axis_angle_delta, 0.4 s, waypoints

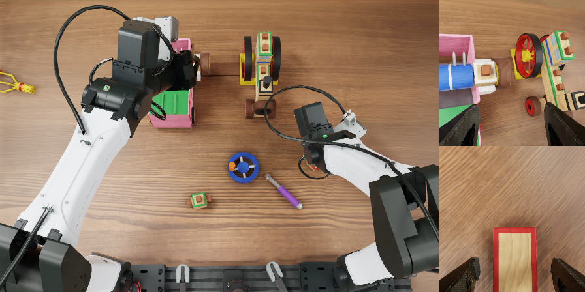R 304 -252 27, 32 -41 -85, -79 -61 0, 56. L 418 91 251, 65 -39 -66, -17 -91 37, 50. Camera 20 23 905, 32 0 -95, -2 -100 -1

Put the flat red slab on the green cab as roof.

right position: 0.1 -0.1 -1.2; rotation: 0.53 0.63 0.56 1.6; gripper: 5.5
left position: 0.0 0.0 0.0; gripper: 5.0
